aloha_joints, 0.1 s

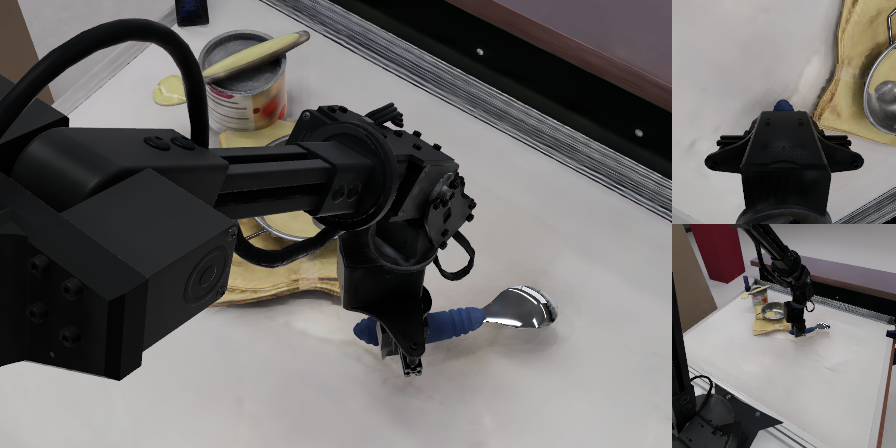R joints -2 20 22 5 47 -140, 318 -11 44, 0 1 -100, 72 69 1, 23. Camera 26 -170 621, 47 33 -82, 57 -82 0
[-0.039, 0.351, 0.386, 0.092, 0.819, -2.442, 0.41]

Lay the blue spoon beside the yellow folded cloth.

[-0.055, 0.370, 0.346, 0.088, 0.842, -2.613, 0.22]
